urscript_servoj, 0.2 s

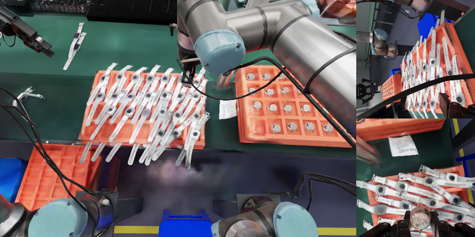R joints 107 -90 102 -103 -90 -61, 427 -35 243, 0 0 -100, -98 21 0, 34. L joints 109 -52 57 -45 -128 63, 535 456 258, -37 -78 -50, 22 45 -87, 53. Camera 72 -6 755, 39 1 -92, 2 -100 0
servoj([1.8640, -1.5654, 1.7823, -1.7938, -1.5682, -1.0641]) # right
rq_move(156) # right
servoj([1.9065, -0.9003, 0.9891, -0.7788, -2.2364, 1.1013]) # left
rq_move(101) # left

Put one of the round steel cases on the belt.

servoj([1.9684, -1.5096, 1.6923, -1.7500, -1.5729, -0.9353]) # right
rq_move(255) # right
rq_move(103) # left
